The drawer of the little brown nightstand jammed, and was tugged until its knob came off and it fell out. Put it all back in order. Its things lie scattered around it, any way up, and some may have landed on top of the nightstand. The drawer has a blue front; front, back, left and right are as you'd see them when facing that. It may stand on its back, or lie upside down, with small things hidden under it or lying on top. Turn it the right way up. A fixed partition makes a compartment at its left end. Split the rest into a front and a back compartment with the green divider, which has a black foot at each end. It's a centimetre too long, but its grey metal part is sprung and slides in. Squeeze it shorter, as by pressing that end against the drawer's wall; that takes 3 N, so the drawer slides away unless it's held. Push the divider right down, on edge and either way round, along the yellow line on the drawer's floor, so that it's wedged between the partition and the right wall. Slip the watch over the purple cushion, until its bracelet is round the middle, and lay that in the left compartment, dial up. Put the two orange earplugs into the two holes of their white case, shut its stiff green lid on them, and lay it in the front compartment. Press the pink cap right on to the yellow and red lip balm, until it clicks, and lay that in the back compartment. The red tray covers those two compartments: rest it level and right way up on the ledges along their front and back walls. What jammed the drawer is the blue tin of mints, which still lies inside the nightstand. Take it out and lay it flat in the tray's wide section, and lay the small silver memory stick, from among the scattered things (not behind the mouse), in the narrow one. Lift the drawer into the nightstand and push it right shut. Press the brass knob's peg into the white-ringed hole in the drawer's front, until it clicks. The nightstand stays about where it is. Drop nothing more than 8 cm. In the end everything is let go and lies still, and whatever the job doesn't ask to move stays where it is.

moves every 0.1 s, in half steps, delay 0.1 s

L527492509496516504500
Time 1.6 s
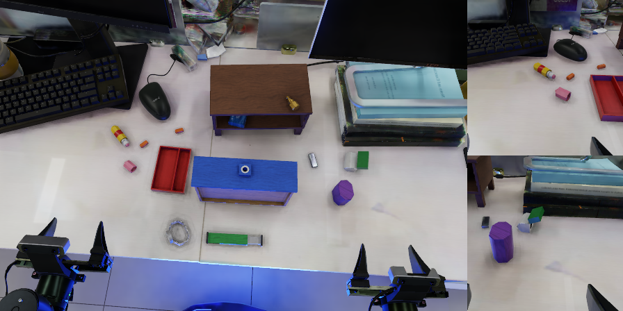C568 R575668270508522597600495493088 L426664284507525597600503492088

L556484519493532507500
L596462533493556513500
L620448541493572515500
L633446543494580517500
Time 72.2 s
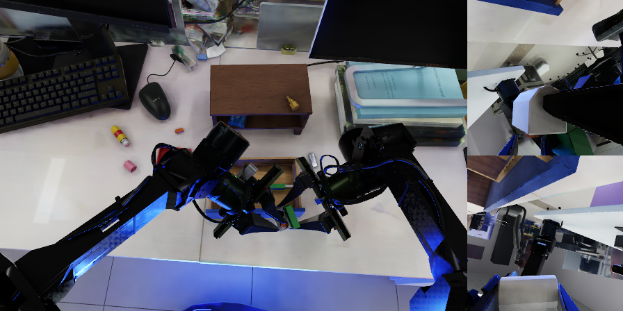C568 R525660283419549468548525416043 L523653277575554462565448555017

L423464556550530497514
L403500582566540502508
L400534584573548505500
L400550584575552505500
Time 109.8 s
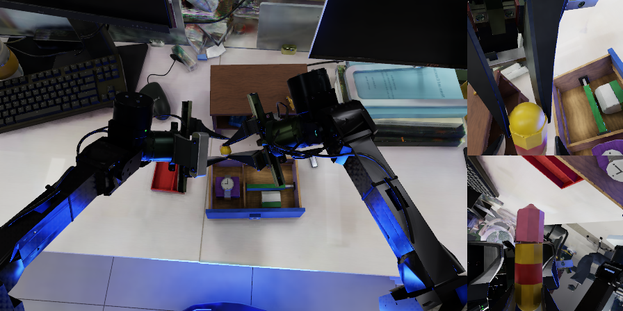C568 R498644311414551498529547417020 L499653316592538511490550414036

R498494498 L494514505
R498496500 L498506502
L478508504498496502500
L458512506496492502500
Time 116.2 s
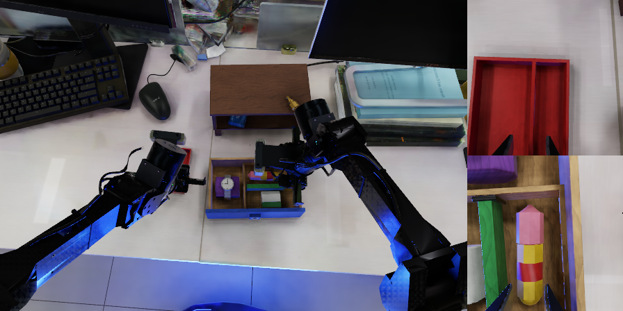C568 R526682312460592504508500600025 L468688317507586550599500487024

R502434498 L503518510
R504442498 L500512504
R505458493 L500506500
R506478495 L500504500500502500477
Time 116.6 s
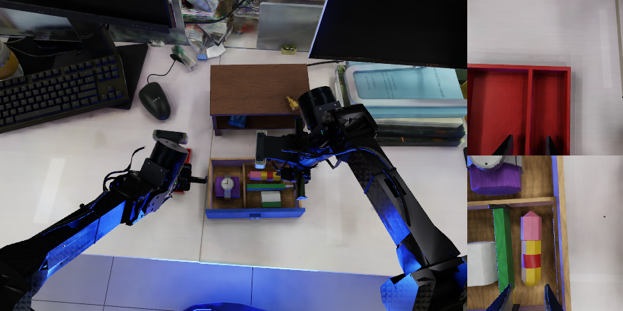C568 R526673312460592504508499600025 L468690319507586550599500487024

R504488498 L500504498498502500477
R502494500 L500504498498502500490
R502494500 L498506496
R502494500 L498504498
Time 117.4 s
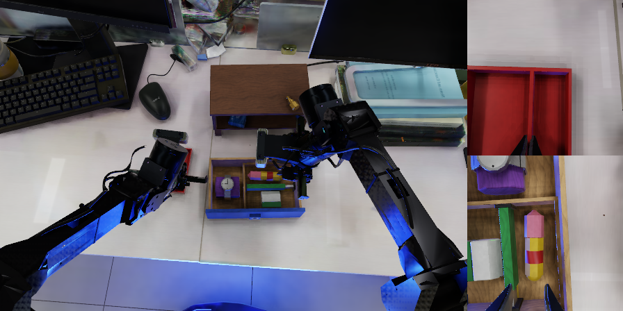C568 R526672312461592504508499600025 L468689319507586551599500486003

L500504498
L500504498
L498504498
L498502498
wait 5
R524486496500502502532 L500484498
R546472494500504502532 L500466498
R585472490501506506519 L514428497
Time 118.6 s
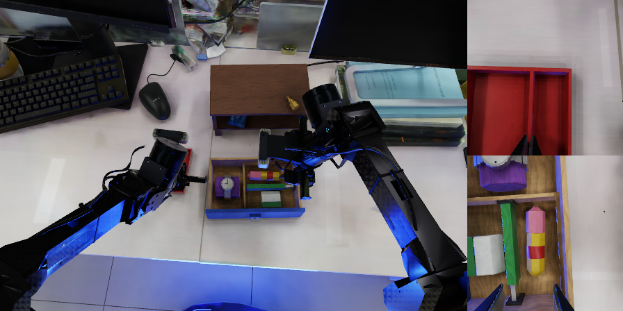C568 R531669311461592505510499600053 L467689318506588548599501486003

R607482484501504508500 L528390499506500497499
R619502481501504510500 L562372496510496497499
R615514479501504510500 L581380486508492499499
R613520481501502512500 L608426476506490499498
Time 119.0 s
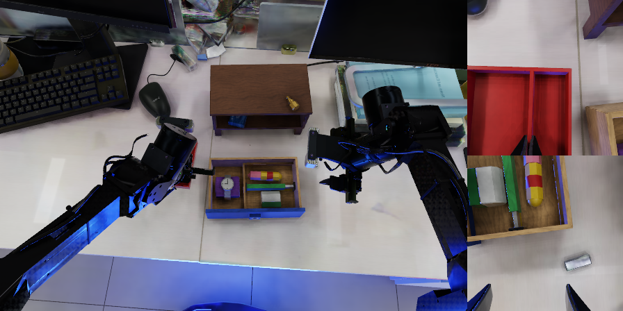C568 R554668307458591507516500599056 L478669316507587549599500486003

R613518485503502512500 L620466472504486500498
R615516483503502512500 L628488472502486500498
R613518481503502512500 L630486473506484497498
R587514484501502510500 L628490478508484497498
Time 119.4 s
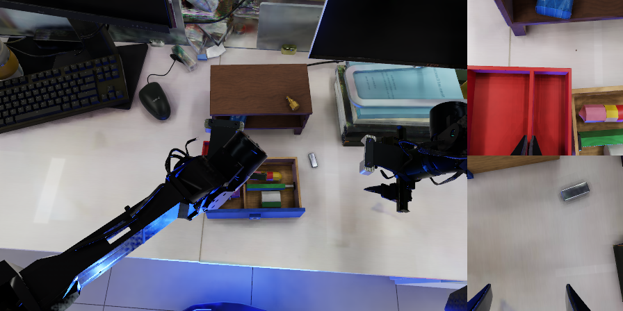C568 R581672304454588511522499598056 L507667310503587549600501492003

R561506488501500508500 L628498476508484497498
R524500496501498506500 L595506481506488497498
R502502498501498506500 L563510488506490499498
R494502501 L528496499508492499498
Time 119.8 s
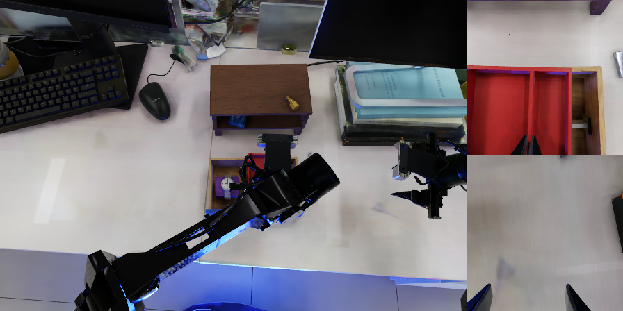C568 R587672303453587512522498598056 L524671305501588548600501496003

R492502503 L507486507508494497498
R492502503 L503478510508496497498
R494502503 L505478510508498495499
R496504500 L503480508508498497498
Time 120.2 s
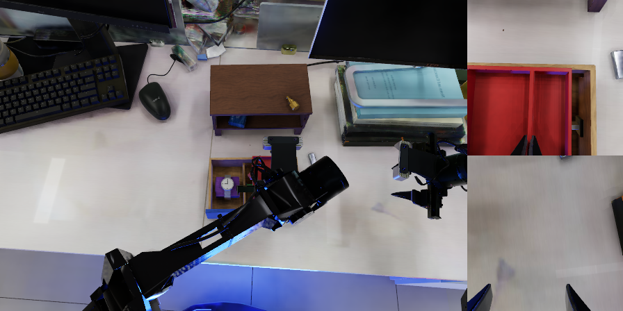C568 R587672303452587512522498598056 L524672305499587549600502499003

L503482506508498497498
L505480506508500495498
L506484503506500495498
L504488502
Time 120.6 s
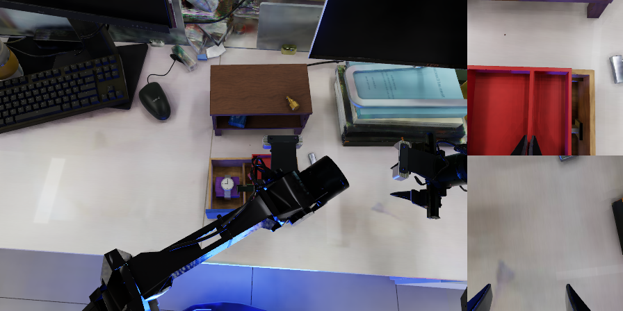C568 R586672303451586512522499598056 L525670306500586551600500499003

L500496500
hold
hold
hold
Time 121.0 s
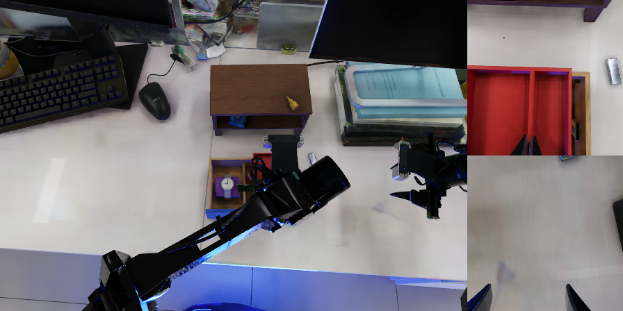C568 R586672303451586512522499598056 L525670306500586552600500499003

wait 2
L500504502512500501498
L500508502524500500498
L506518501520500498498
L510524503510500497498
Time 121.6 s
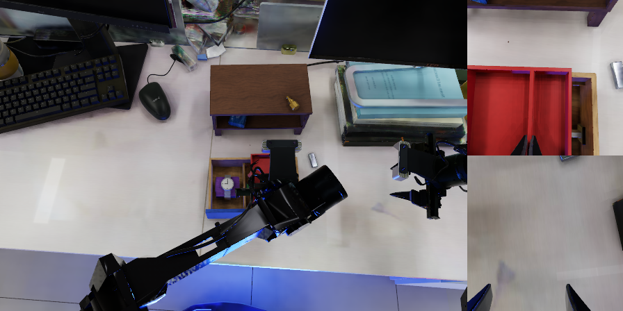C568 R586672303451586512522499598056 L525672305500580559600501499003

L504516498
L499508490
L501504492496500498498
L504506498490500499498
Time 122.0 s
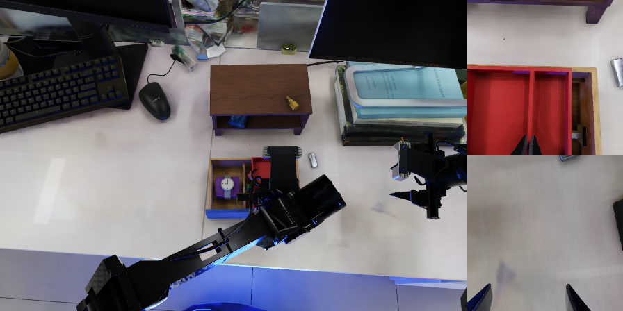C568 R586672303451586512522499598056 L524674305500580561600501499003

L504512498484502500498
L500522496482502502498
L498528496486502503498
L498528498490500501498
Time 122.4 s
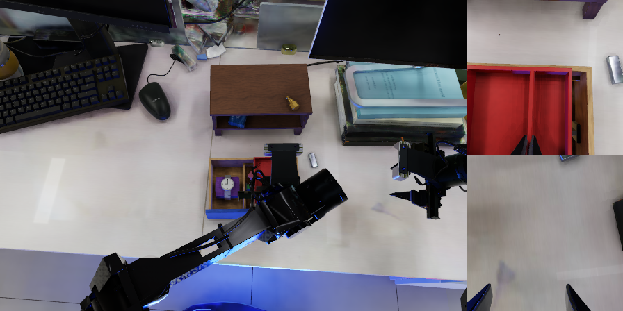C568 R586672303451586512522499598056 L525675305501584555600500499003

L500524498492500501498
L502528498492502501498
L504532496492502501498
L506532495492502501498
L505532493492502501499
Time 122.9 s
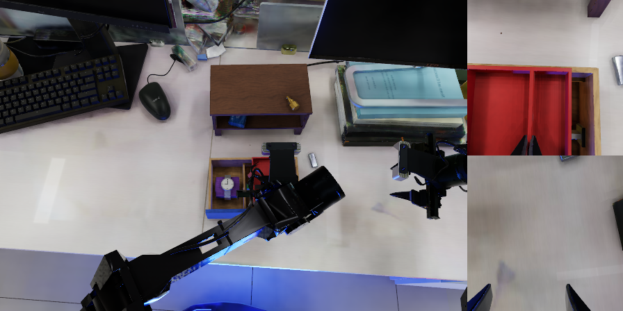C568 R586672303451586512522499598056 L525675306500584555600500500003

L505530493492502499498
L505530493492502499498
L505528493492502499498
L503526494492502501498
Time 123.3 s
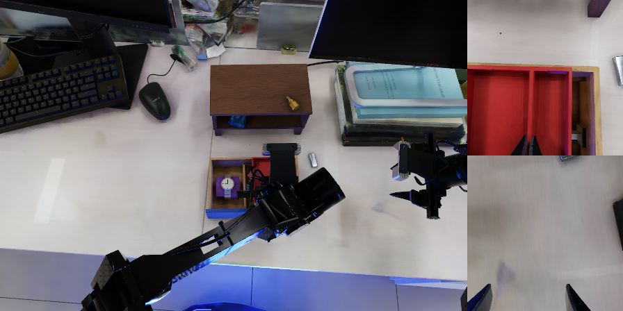C568 R586672303451586512522499598056 L525676306500583555600500500003

L503526494492502501498
L503526494490502499498
L504522496492502499498
L502520496494502501498
hold
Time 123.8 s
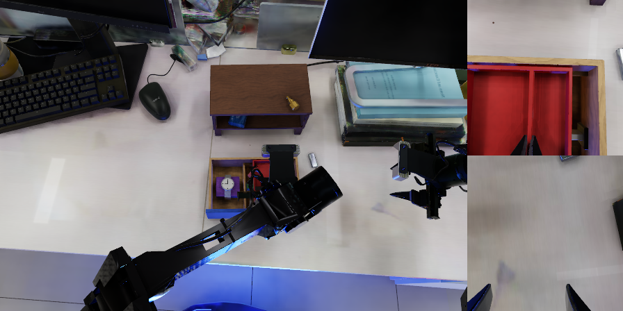C568 R586672303451586512522499598056 L525679305502586552600499499003

hold
hold
L498500500500500502514
L500500500500500500508
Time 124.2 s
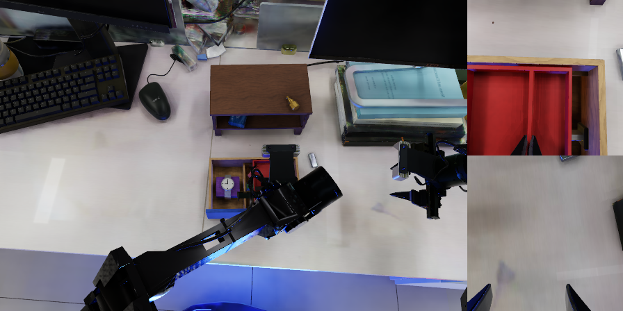C568 R586672303451586512522499598056 L525680305501586552600499499005

hold
L502496502
R475504510500492500500 L502478502
R448510521500484500500 L502460502
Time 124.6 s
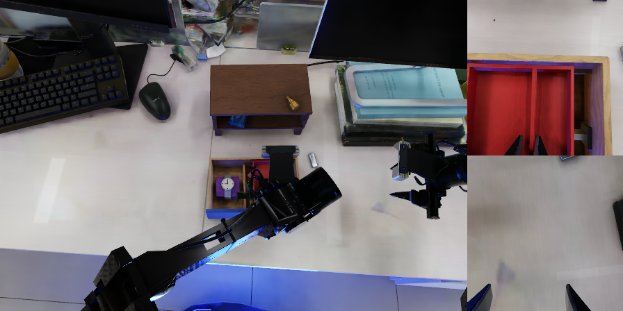C568 R585672303451586511521499598056 L525680305501586551600500499010

R411518535500472500500 L482444524512504497528
R394520542500466500500 L462438548524506498528
R384522545500464498500 L445444580540510496527
R384522543500464498500 L436454603552514493514
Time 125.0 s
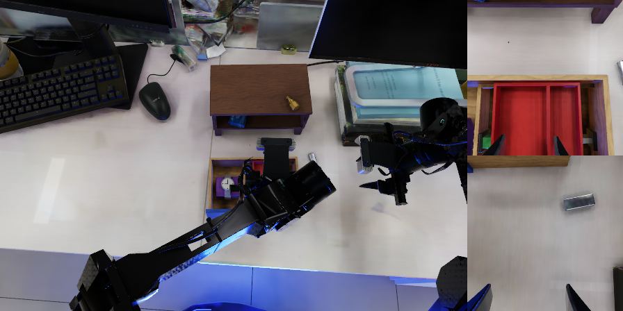C568 R562677312449586499495498600056 L516671314504577563600501494044

R413516533500472498500 L436478609556516493506
R440514520498480498500 L440490610557518490500
R477506508498490496500 L458492586547514491500
L478484564537514492500
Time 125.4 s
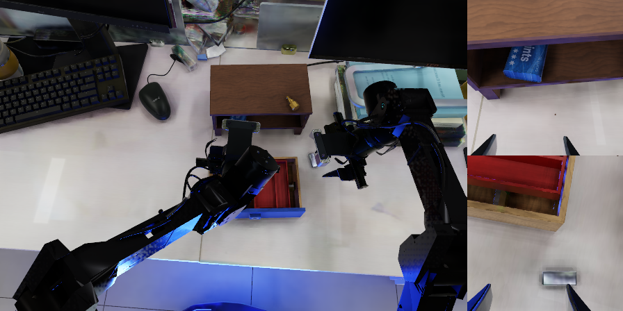C568 R550680316449586492483499598056 L502675330509559581599503487048

R508498497 L501476534523510492500
R508498499 L509474515513506493500
R508500499 L513480505507504493500
R506500499 L510484501503504494500
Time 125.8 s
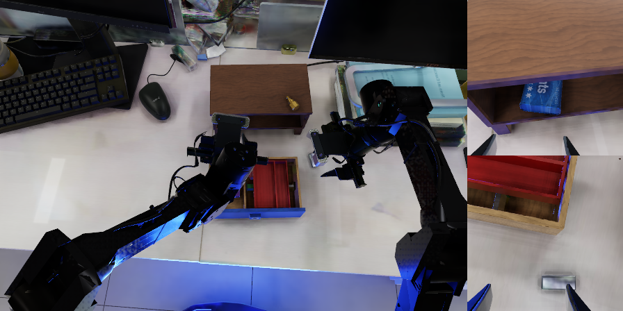C568 R551679316450586492482499598056 L502674334513551585599502484048

L508484501503502494500
L508484501503502494500
L506488501
L504494502
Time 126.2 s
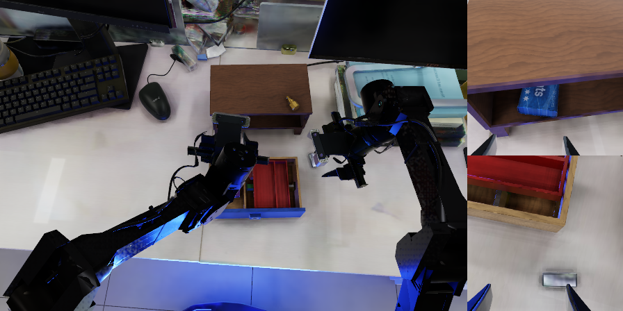C568 R551679316450586492482499598056 L503672334514550586599501483048

hold
hold
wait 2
R502516516 L504512518500494500500
R505532530 L509524535500490500500
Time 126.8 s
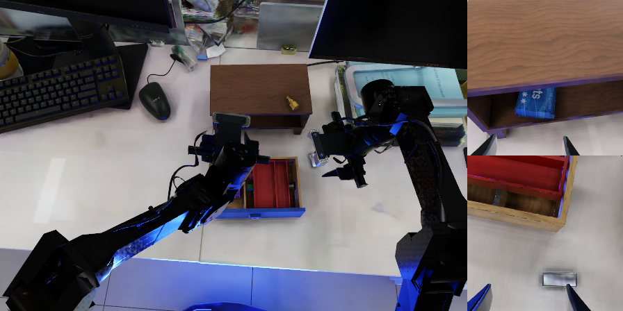C568 R551680317450586492482499598056 L504671335515549586599500483048

R501546532 L507538548498488502500
R497550530 L503542552498488502500
R492538521 L498532542498492502500
R491526513 L497522526
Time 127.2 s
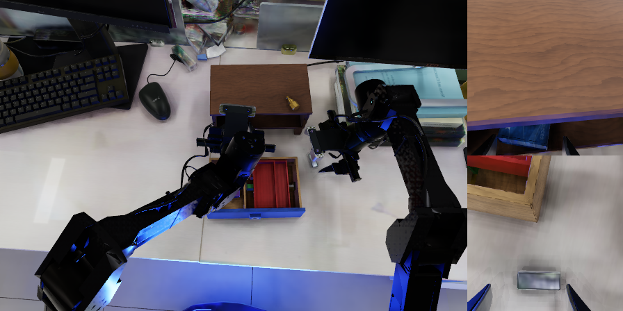C568 R552690323451586491482500598056 L505677345510549587599499489048

R493510507 L497514512
R494504503 L500510504
R496502500500502502460 L502508500498500502460
R498500500500502502460 L500510500498500502460
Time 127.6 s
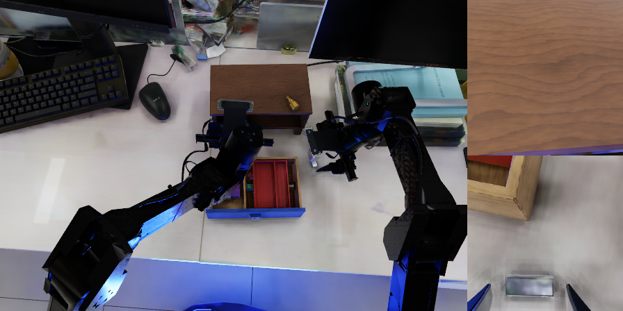C568 R551691323450586491482500598039 L505678346509549587599499490041

R498498502500502500460 L500510500498500502460
R498498500500500500465 L500510500498500502460
R498498500502500500465 L500510498498500502460
R498498502502500500465 L500510498
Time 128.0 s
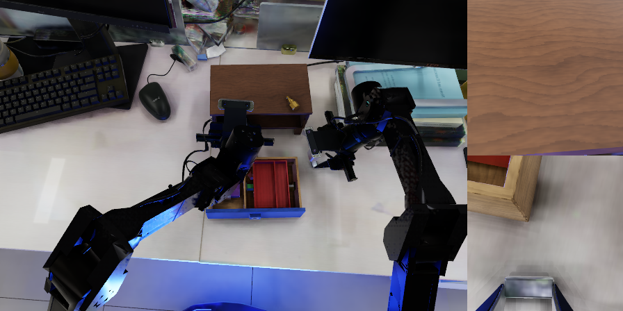C568 R551691323450586492483500599036 L505678346509549587599499490041

R500498502 L500508498
R500498500 L500508498
R500500500 L500508498
L498508498
L498508498
L500506498
L498506498
L498506498
L498506498
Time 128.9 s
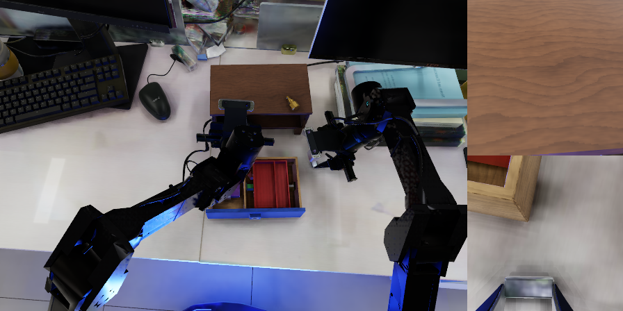C568 R551690323450586493483499599036 L505678346509548587600499490041

R500490500 L498494496
R500482500 L499482492500500500490
R500466500 L500468478
R500456496 L501454466
R499462494 L503450447
R499474492 L502448438506498495490
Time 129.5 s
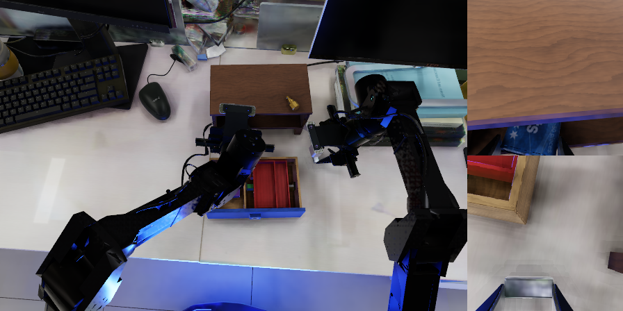C568 R551684324450586493483498598036 L505677339509553584599502487041

R499486494 L500446434509496493490
R500496496 L500446434511494491490
L511450425511488491490
L522454414509486491490
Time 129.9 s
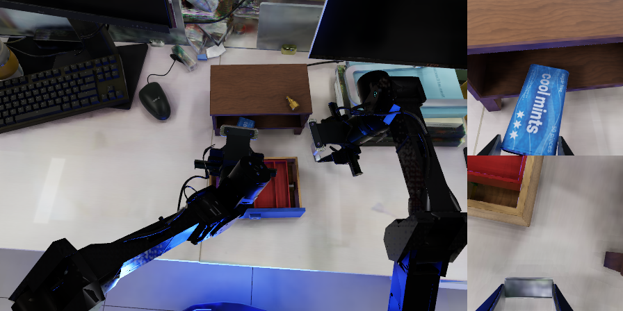C568 R551682324450586493483498598036 L506673323509553585599503488041

L546464397509478493490
L562472392509468493490
L554476412509470493490
L530482439509474493490
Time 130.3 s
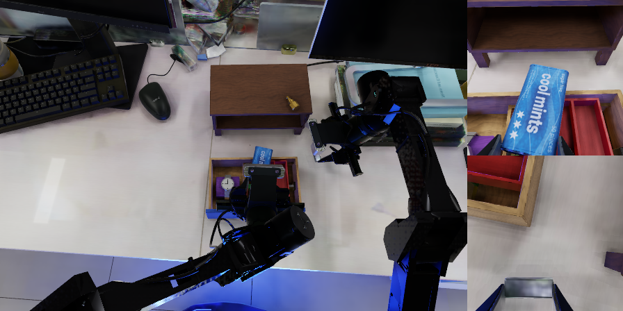C568 R551682323450586493483499599036 L519673300499552585600503499041

L506476479509480493490
L496470500511488493490
L497468508511494493490
L499468510511494493490
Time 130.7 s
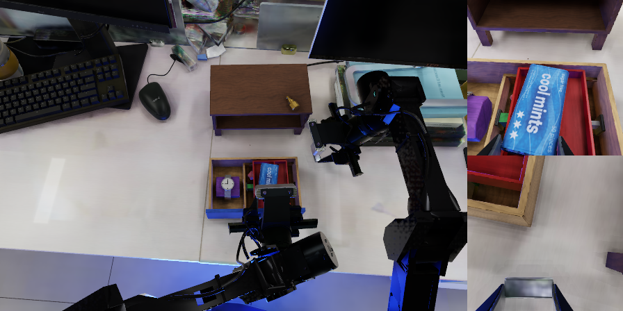C568 R551682323450586492483499599036 L519673298495552585600503503041

L501468510509494493490
L501468510509494493490
L499476506508496495490
L498484504506498497490
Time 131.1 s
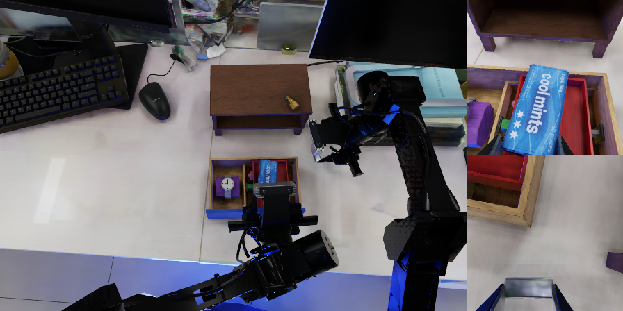C568 R551682323450586492483499599036 L519670299494549587600501506041

L500490502
L500496502
hold
hold
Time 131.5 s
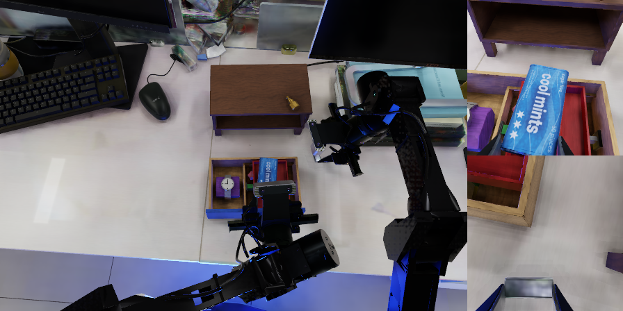C568 R551682323450586492483499599036 L519669299494548587600500507041

L500498500496486498490
L500496500490470497490
L496504498492476501490
L487514493494488505490
L494522497496496502490
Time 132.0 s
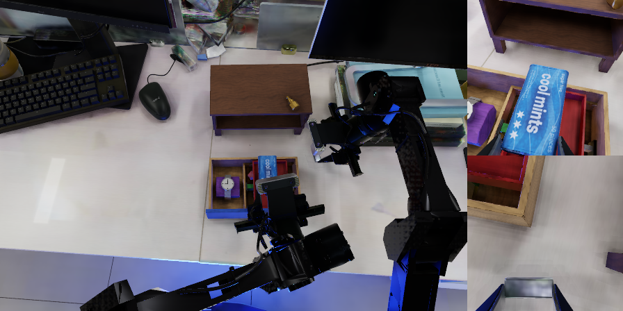C568 R551682323450586492483499599036 L519668300484551584598499519041

L498526498494500501490
L500530498494500501490
L502532498492500501490
L502524498494502501490
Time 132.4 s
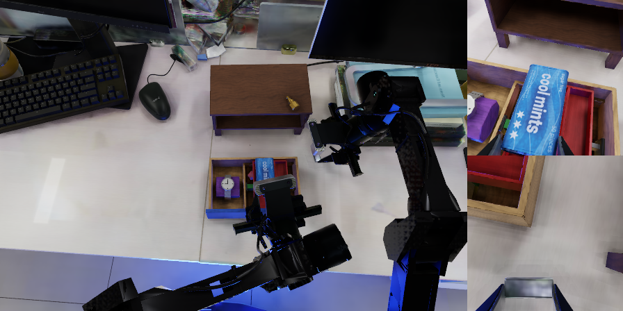C568 R551682323450586492483499599036 L519671300484552584598499520041

L502524498492502501490
L502524498490502501490
L502524498490502501490
L502526498488502501490
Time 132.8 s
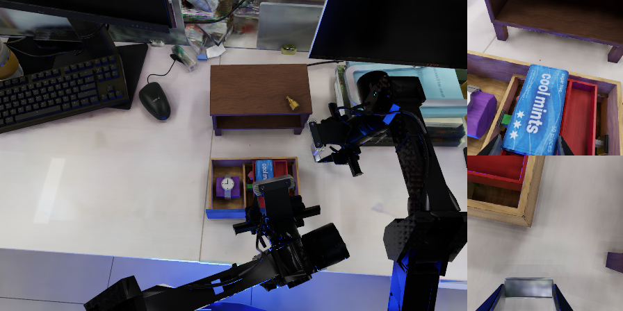C568 R551682323450586492483499599036 L519673300484555582598498520041

L502522496492502501490
L502516496494500501490
L502512496
L502512496
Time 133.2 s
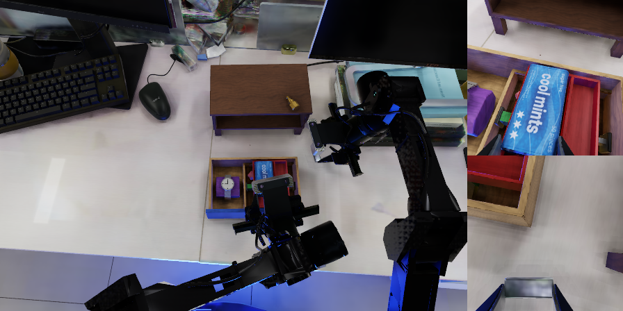C568 R551682323450586492483499599036 L519675300485557581598498520041

L502512496
L502512496
L500508496
L500504498
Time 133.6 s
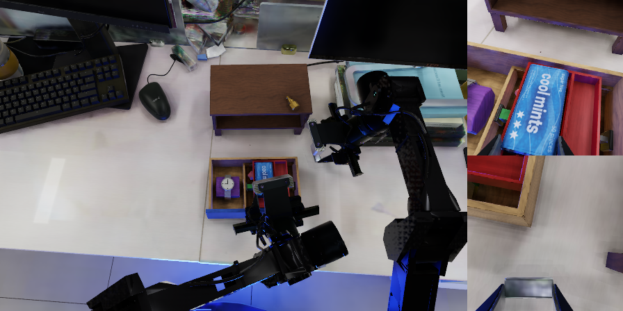C568 R551682323450586492483499599036 L519676300484558580598499520041

hold
hold
L500500500500500500514
L500498500500500500507
hold
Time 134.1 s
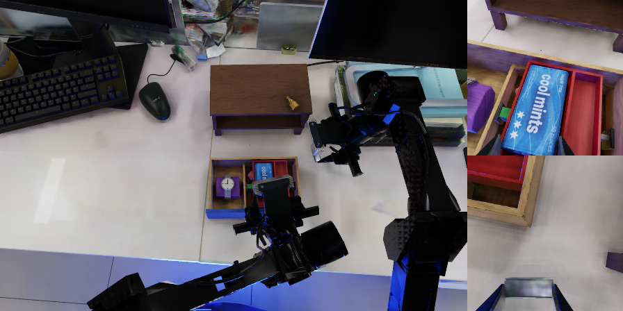C568 R551682323450586492483499599036 L519676299484558580598499520048

hold
R493472495 L498482498
R487442491500504500490 L498462498
R459420472500510498490 L451460489482510498492
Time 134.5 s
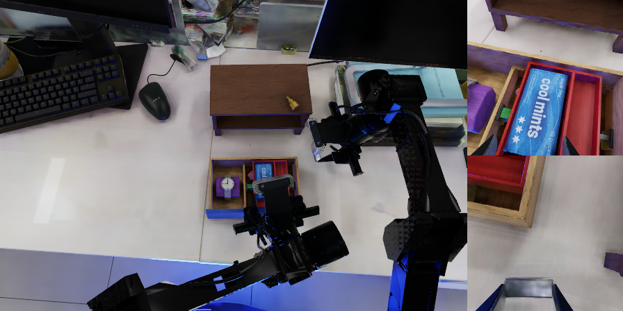C568 R550678323450586493483499599036 L519674299484558580598500520048

R433410454500516498490 L406466479464520497492
R404438443502522498490 L383476475451526495486
R392478440504526496490 L383490473447528495490
R426520467504522496490 L411500474455526496491
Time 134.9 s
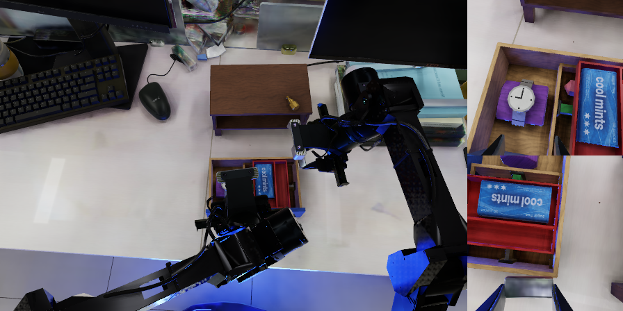C568 R533667310451587496494501600036 L497668295494578562600501508032

R465538495506516497490 L438500478468522499495
R499528510506510499490 L470504483482514500500
R503506512506504499490 L491504491492508501500
R501492510506502499490 L502504496
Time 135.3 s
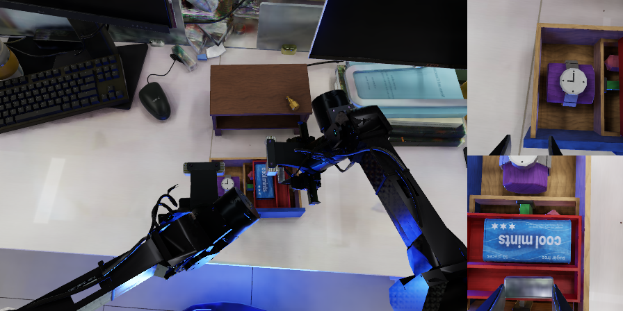C568 R528673308452588499499501600036 L489668292499586552600501500027

R501492506
R503492506
R503492506
R500494504
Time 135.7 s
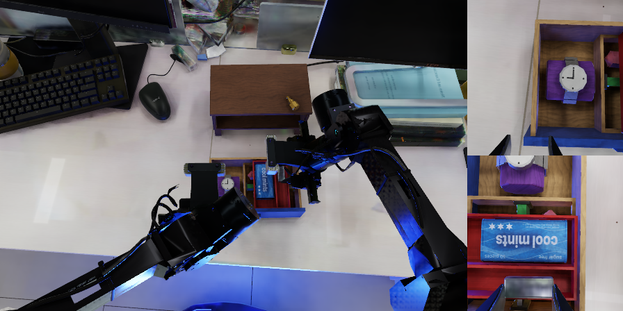C568 R528672309452588500500500600036 L489668292499586551600501499027

R500498504
hold
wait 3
R500510500501500488490
R500520502500500476490
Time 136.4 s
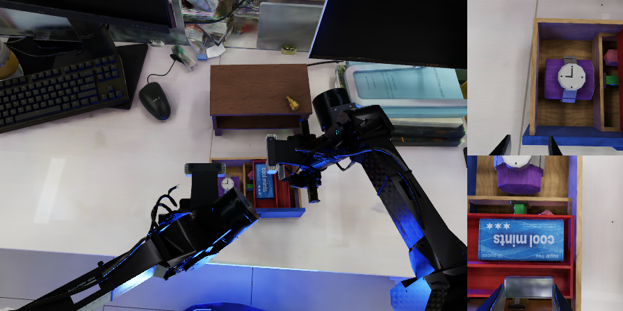C568 R529672310456590502500498600036 L489668292500586551600501499027

R500526500500500476490
R502530496496502482490
R504528498497502486490
R504522500497502490490
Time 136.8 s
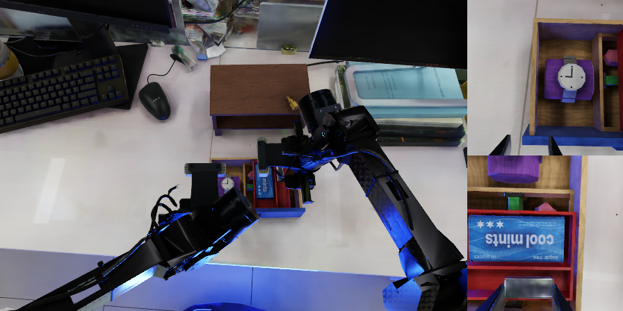C568 R528675310466594502500497600036 L489668292500586551600501499027

R502522498497500494490
R500524496
R500526498
R500522500
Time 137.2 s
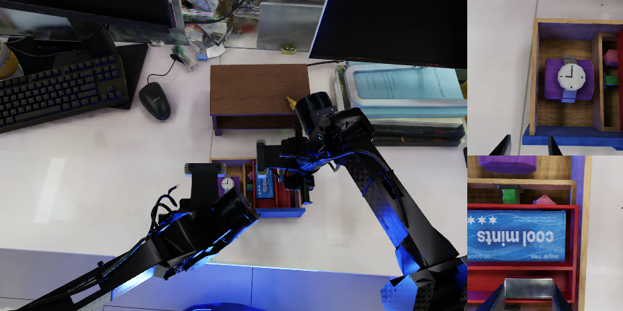C568 R529678310468595502500498600036 L489668292500586551600501499027

R500514500
R500510498
R500510496
R500510498
R502510498
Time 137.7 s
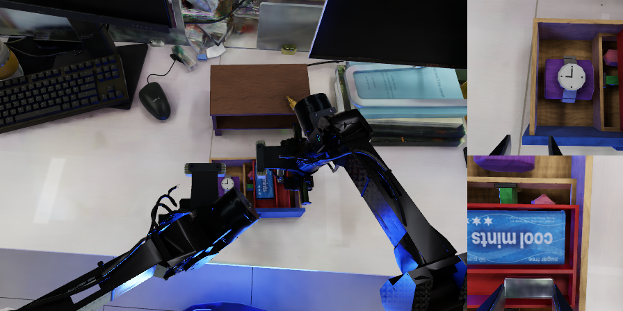C568 R529679310468595502500498600036 L489668292500586551600501499027

R500506498
R500504498
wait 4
R500498500500500500514
R500498502500500500506
